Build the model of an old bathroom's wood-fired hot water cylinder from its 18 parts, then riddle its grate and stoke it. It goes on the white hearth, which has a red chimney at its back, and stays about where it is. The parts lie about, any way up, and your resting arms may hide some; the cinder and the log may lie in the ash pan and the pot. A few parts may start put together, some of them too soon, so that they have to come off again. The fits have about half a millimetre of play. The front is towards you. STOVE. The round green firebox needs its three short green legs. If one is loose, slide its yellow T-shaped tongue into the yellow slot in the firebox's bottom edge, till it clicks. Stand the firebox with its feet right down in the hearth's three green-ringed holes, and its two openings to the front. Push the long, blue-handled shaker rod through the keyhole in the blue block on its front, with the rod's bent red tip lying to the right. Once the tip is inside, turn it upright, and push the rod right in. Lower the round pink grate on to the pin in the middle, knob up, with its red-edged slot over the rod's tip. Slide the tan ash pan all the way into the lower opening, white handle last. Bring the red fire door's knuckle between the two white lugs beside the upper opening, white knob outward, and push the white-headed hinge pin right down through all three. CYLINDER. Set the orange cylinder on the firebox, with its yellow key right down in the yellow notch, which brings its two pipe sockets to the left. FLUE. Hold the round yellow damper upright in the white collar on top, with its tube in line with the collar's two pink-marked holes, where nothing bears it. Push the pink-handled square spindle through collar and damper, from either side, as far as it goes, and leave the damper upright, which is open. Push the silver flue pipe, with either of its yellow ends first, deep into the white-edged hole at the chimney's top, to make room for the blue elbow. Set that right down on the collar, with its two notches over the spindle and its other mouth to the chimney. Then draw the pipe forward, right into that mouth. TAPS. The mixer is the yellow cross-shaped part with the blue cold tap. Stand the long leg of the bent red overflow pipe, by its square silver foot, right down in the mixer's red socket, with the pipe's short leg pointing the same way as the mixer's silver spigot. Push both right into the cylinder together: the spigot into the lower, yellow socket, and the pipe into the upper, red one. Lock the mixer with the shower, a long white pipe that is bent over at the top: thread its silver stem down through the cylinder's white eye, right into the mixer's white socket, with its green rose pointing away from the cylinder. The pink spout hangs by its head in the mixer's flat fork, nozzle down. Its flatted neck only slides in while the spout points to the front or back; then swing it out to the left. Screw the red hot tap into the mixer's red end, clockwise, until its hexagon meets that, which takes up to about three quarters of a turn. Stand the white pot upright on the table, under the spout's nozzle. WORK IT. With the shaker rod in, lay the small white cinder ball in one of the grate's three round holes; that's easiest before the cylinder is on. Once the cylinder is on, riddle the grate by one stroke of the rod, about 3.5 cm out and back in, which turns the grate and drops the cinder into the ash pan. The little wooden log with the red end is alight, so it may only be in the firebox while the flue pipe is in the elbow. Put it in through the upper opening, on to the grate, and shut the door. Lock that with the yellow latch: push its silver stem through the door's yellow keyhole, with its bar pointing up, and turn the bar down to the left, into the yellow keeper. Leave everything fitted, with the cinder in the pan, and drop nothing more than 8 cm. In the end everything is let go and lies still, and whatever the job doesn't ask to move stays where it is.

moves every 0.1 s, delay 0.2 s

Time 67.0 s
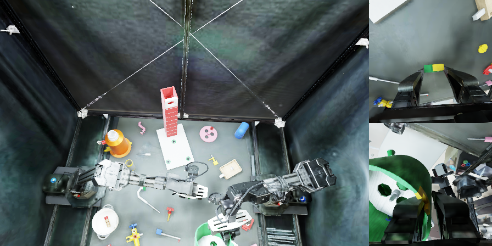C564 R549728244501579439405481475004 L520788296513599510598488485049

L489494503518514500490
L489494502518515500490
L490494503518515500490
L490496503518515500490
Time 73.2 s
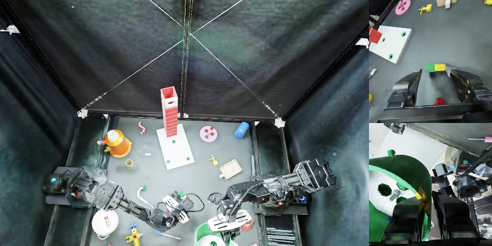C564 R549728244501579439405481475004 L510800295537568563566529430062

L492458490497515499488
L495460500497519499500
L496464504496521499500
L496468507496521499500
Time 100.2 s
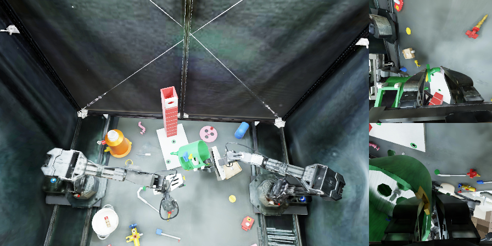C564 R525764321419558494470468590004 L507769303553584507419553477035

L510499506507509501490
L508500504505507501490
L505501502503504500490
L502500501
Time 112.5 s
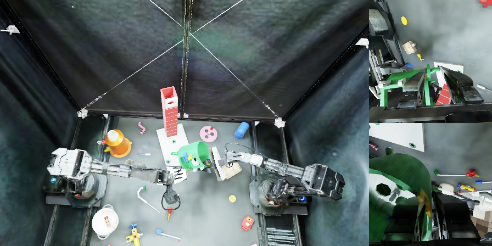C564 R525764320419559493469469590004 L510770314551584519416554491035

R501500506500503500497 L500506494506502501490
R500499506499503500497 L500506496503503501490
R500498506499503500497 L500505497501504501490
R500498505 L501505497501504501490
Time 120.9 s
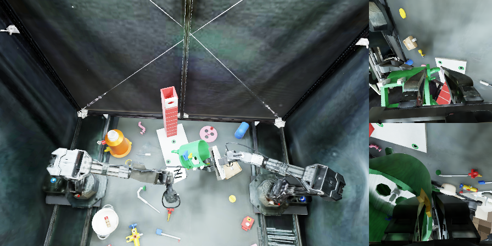C564 R525763322419559495471468590004 L510770317553581525417555494035

R500502499 L501504487
L501504487
L500504487
R500502499 L501503487
R500502499 L501504488
L500504487
L500504487
L501504487
L501503487
L500504487
L501503487
R502501500503495495497 L502500494499501500490
R503500502506490490497 L502498501500500499490
R505502506509485487497 L501499501500500499518
R508504510510484485497 L500501500500500500518
R510507515510484484497 L494493496500501500514
R510504521510485485497 L488486491
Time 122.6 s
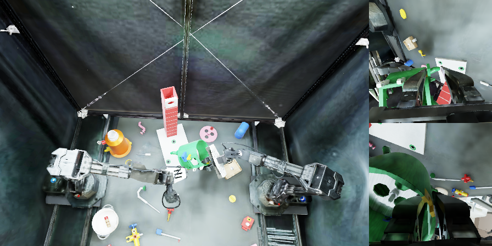C564 R526763322427567489457466584004 L511770318553581525417556494043

R510505526510485485497 L484479489
R509503534511487486497 L484477483
R508504534510488488497 L499496487
R506503534509490489497 L513516491500502500500
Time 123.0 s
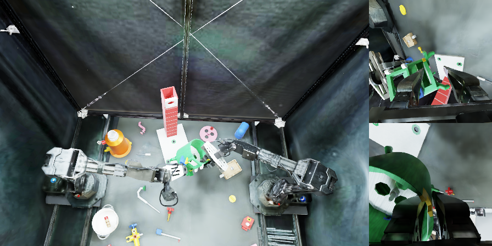C564 R529765325444581482434469568004 L507765319552581526417556493051

R505501534507493491497 L520528494
R503501537508492491497 L515520491
R501501539510490489497 L509508486499503499500
R496503539511489488497 L506503483498503499500
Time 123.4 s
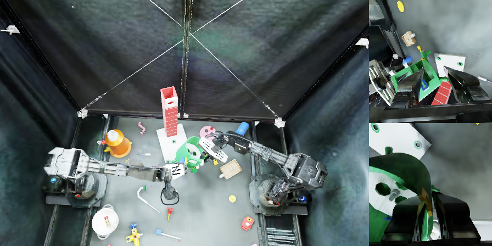C564 R531768332460590481419475553004 L508768321552581528417555493051

R494505538511488487497 L505502482498503499500
R489505536510487488497 L505503481499504500500
R486506536510488488497 L505503481499504500500
R483507532510489489497 L505503481499504500500
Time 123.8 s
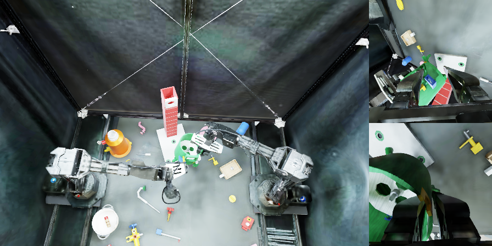C564 R529771340479596484407485534004 L509769322552581528417556492051

R484506528509491491497 L505502481499504500500
R485503525508494493497 L505503481499504500500
R492499522506498496497 L505502481499504500500
R495500521505500498497 L504502481499504500500
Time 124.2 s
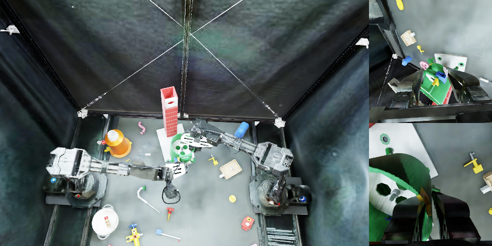C564 R523774346494599489402496518004 L509769322552581528417556492051

R497500519505500499497 L505502481499504500500
R497501519504501500497 L505502481499504500500
R498500517504501500497 L505502481499504500500
R498499518504502500497 L505503481499504500500
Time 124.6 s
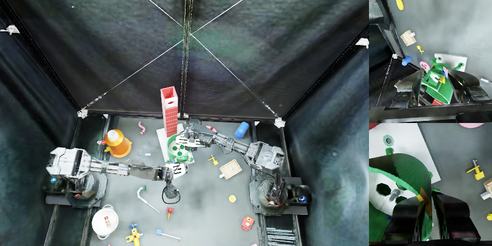C564 R520777348501600493401502511004 L509769323552581528417556492051

R498499518504502500497 L505502481499504500500
R499498518503502501497 L505502481499504500500
R502495518503503502497 L505503481499504500500
R504492518503504502497 L505502481499504500500
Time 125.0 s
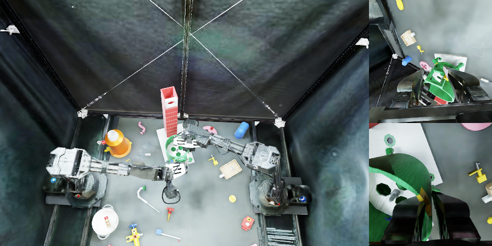C564 R518780348504600495400504508004 L509769322552581528417556492051

R505492518503505502497 L505502481499503500500
R505492518502505502497 L505502481499504500500
R504492517502504502497 L505502480499504499500
R504491517502504503497 L505502481499504500500
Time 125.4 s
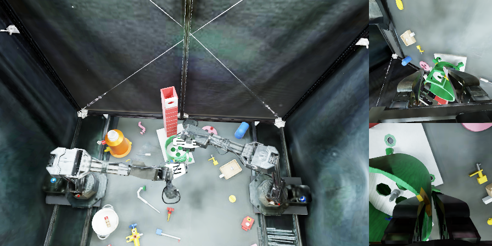C564 R518780348504600495400504508004 L509769323551581528417555492051

R504492517502504503497 L505502480498504500500
R504491518503505503497 L505501480499504500500
R504491517503505502497 L505502481499503500500
R504491517502504502497 L505502481499504499500
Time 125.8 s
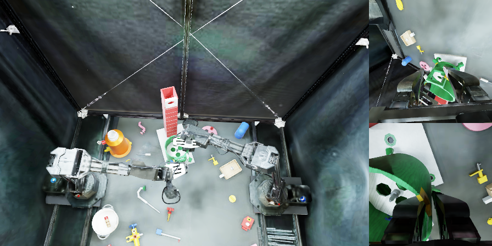C564 R518780348504600495400504508004 L509769322551581528417555492051

R505491517502504502497 L505502481499504499500
R505491518503505502497 L505502480498504499500
R503491517503505503497 L504503481499503500500
R504492517502504503497 L503503481499503500500
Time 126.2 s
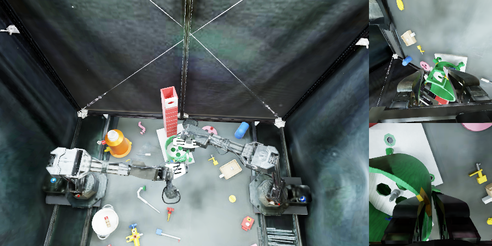C564 R518780348504600495400505508004 L509769322552581528417556493051

R504491518502504503497 L504502481499503500500
R504491517503505502497 L504502480498504500500
R504491517503505502497 L504502480498504500500
R504492517502504502497 L504502481499504500500
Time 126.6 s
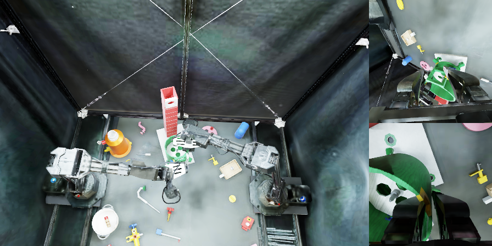C564 R518780348504600495400504508004 L509769323552581528417556492051

R504492517502504502497 L504502481499504500500
R504492517502505503497 L504502481499504500500
R504491518503505503497 L504501481499504500500
R504492517503505502497 L504502481499504500500
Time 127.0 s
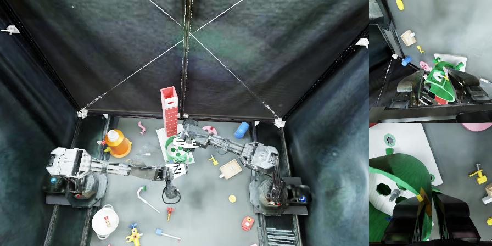C564 R518780348504600495400505507004 L509769322552581527417556492051

R505491517502504502497 L504502481499504500500
R505492517502505502497 L505502481499504500500
R504491517502505503497 L505502481499504500500
R504491517503505503497 L505502481499504500500
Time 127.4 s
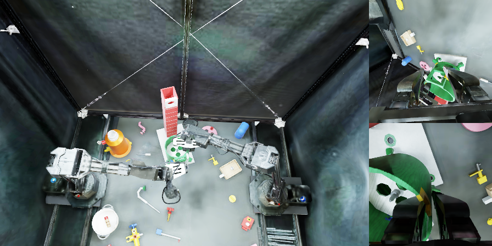C564 R518780348504600495400504507004 L509769322552581528417555492051

R504492517503504502497 L505501481499504499500
R504491517502504502497 L505501481499504499500
R505492517502505502497 L504502481499504500500
R504492517502505502497 L504502481499504500500
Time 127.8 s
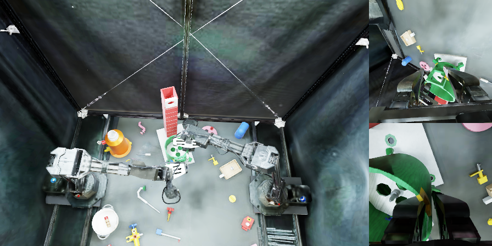C564 R518780348504600495400504507004 L509769322552581527417556492051

R504492517502504503497 L504502482499504500500
R504493521503505503497 L504501481499504500500
R505493524504506504497 L504501481499504500500
R507494525504507503497 L504501481499504500500
R507494526504507504497 L504502481499504500500
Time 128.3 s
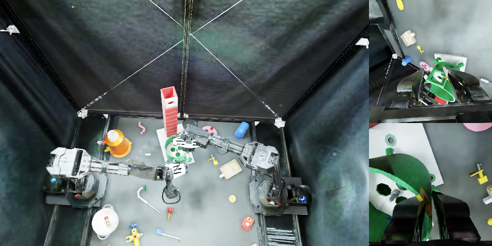C564 R517780348503600495400504507004 L509769323552581527417556492051

R508493529504508504497 L505501481499504500500
R508491528504508504497 L505501481499504499500
R508492524503507503497 L505501481499504499500
R507492520502505503497 L504502481499504500500
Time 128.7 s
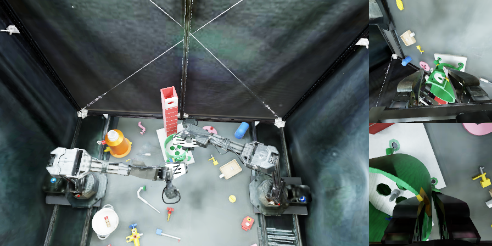C564 R517781351501600497400501509004 L509769323552581527417555492051

R507492519502505503497 L504502481499504500500
R508492518502505502497 L504502481499504500500
R508492519502505502497 L504502481499504500500
R508492519502505502497 L504501481499504500500
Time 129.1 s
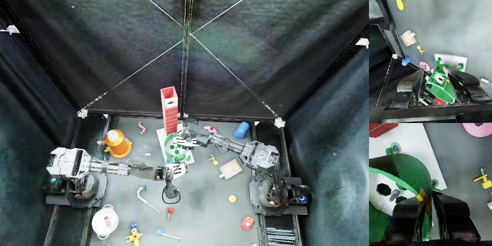C564 R516781351500600497400500510004 L509769322552581527417556492051

R508492519502505502497 L504502481499504500500
R508492519502505502497 L504502481499504500500
R508492519502505502497 L505501481499504500500
R508492519502505502497 L505502480499504500500
R508492519502505502497 L504501481499504499500
R508492519502505502497 L505502480499504499500
R508492519502505502497 L504502481499504500500
R508491519502505502497 L504501481499503500500
R508492519502505502497 L504502481499503500500
R508492519502505502497 L504502480499504500500
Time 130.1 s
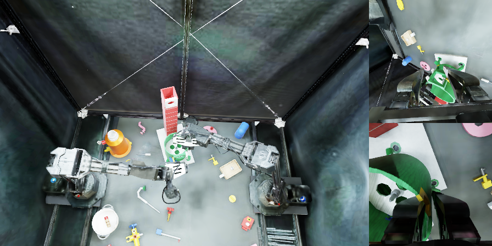C564 R516781351500600497400500510004 L509769323552581528417556492051

R508492519502506502497 L504503480499504500500
R508492519502505502497 L505502480499504500500
R500500500500500500497 L505502480499504500500
L505502480499504499500
R501499504 L505501480499504499500
R503496511501502501497 L505502479498504500500
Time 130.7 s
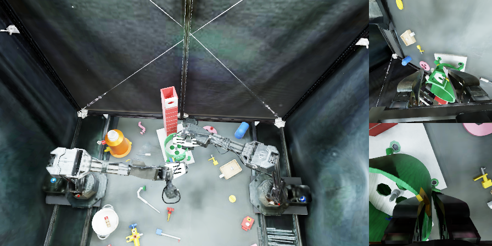C564 R516782350501600496400501509004 L509769323552581528417555492051

R505494516502504502497 L504502480498504500500
R505493518502505502497 L504503480499504500500
R505493518502505502497 L504502481499504500500
R506493518502505502497 L504502481499504500500
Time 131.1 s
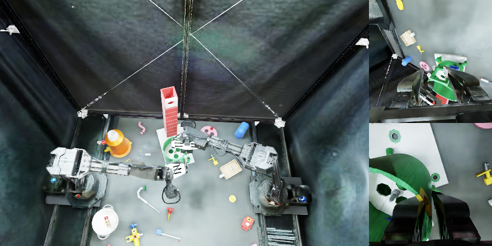C564 R515783347502600495400502506004 L509769323552581527417555492051

R506493518502504502497 L504501481499504500500
R506493518502504502497 L504501481499504500500
R506487520502505502497 L505501480499504499500
R505481522503506503497 L505502480499504499500
R508484526503506503497 L505501481499504499500
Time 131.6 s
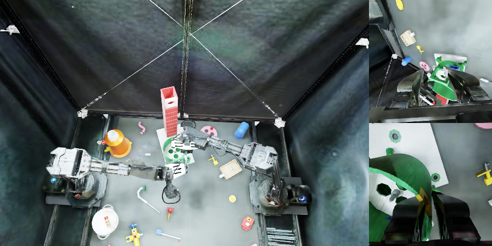C564 R515783347502600495400502506004 L509769323552581528417555492051

R510488529504507503497 L504503480499503500500
R511488529504507503497 L504502480498503500500
R511489528504507503497 L504502480499504500500
R512490527503507503497 L504503480499504500500
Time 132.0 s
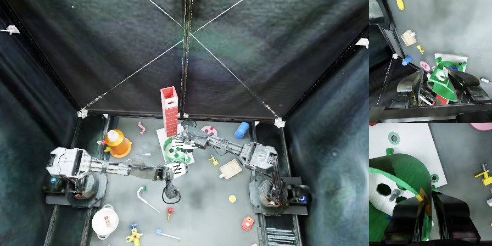C564 R516782348502600496400502507004 L509769323552581528417556492051

R511490527503508503497 L504503480499504500500
R511490527503508503497 L504502480499504500500
R510490523503506503497 L504503480499504500500
R507489520503505503497 L504502480499504500500
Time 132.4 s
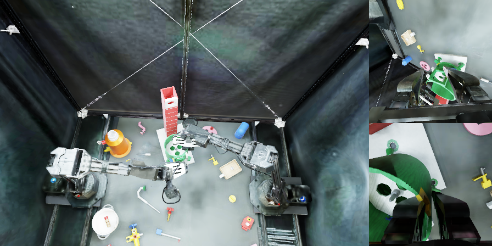C564 R517783351502600496400502509004 L509769323552581528417556492051

R507489518503505502497 L504503480499504500500
R507489518503505502497 L504503479499504500500
R507488518502505503497 L504502480499504500500
R506488518502505503497 L504502479498504500500
R506488518503505503497 L504502480498504500500
R507489519503505503497 L504502480499504500500
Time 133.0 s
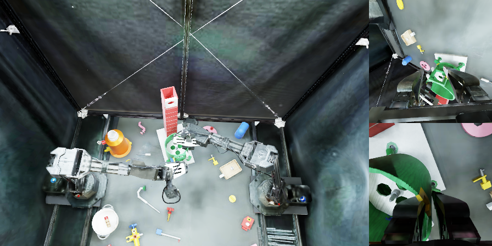C564 R517783352502600496400502509004 L509769323552581528417556492051

R507489519503505503497 L504502480499504500500
R507488519503505503497 L504502481499504500500
R508489519503505502497 L504502480499504500500
R507488518503505502497 L504501481499504500500
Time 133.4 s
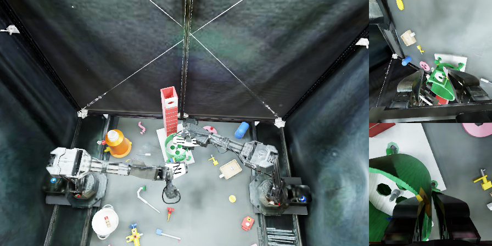C564 R517783352501600496400502509004 L509769323552581528417556492051

R507488519502505503497 L504502480499504500500
R507488518502505503497 L504501481499504500500
R507489518502505502497 L505502480499504500500
R507489519503505502497 L505501481499504499500
R507489519503505503497 L505502480499504500500
R506489519503505503497 L504502481499504500500
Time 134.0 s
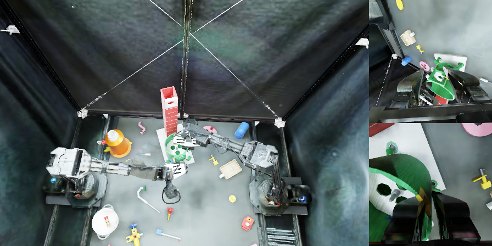C564 R517783351502600496400502509004 L509769323552581528417555492051

R507489519503505503497 L504501481499504500500
R507489518503505503497 L505501480499504499500
R507489518502505502497 L505501480499504499500
R507488518503505502497 L504502480499504500500
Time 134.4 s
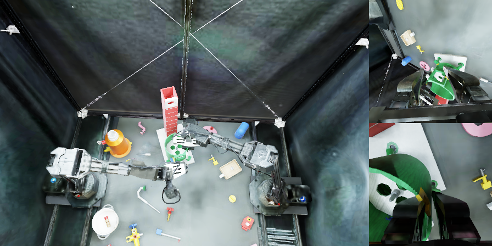C564 R517783352501600496400502509004 L509769323552581528417555492051

R507487519503505503497 L504502480499504500500
R506487519503505503497 L504503480499504500500
R506488519503505503497 L504503480499504500500
R500500500500500500497 L504502480499504500500
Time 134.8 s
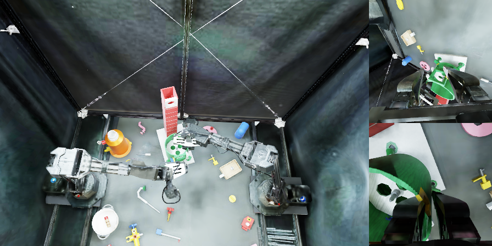C564 R517783351502600496400502509004 L509769323552581528417556492051

R500500500 L504502480499504500500
R501499502 L504502480499504500500
R502498506 L504503480499504500500
R504498511 L504502480499504500500
R505498513501503501497 L504502480499504500500
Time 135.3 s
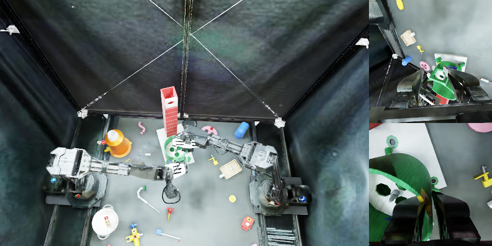C564 R516783349502600495400502507004 L509769323552581528417556492051

R504497513501503501497 L504502480499504500500
R504497513501503501497 L499495478499503500500
R505497513501503501497 L489484473499501500500
R504497513501503501497 L485477471500500499500
R505497513501503501497 L490484471
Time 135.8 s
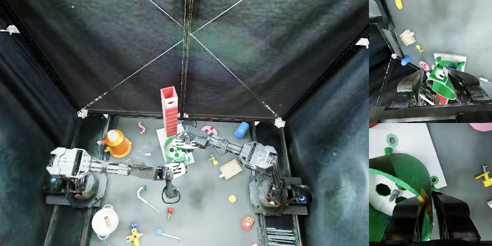C564 R516783349502600495400502507004 L508769323551581529417555491051

R505497513501503501497 L496495473499505500500
R505497514502503501497 L499501477499505500500
R505497513501503501497 L500502478499505500500
R505497513501503501497 L501501478499505500500
